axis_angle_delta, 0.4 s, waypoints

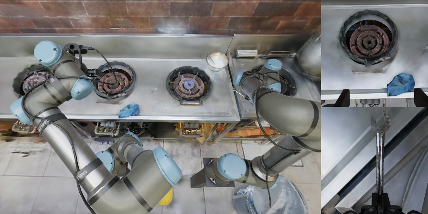R 468 -553 96, 0 0 -100, 71 -70 0, 9. L 374 376 416, 45 0 -89, -1 -100 0, 88. Camera -144 24 1051, 48 1 -87, 1 -100 0

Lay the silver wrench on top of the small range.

right position: 1.6 -12.9 -0.6; rotation: 0.01 0.02 -1.00 9.6; gripper: 0.0
left gripper: 8.8
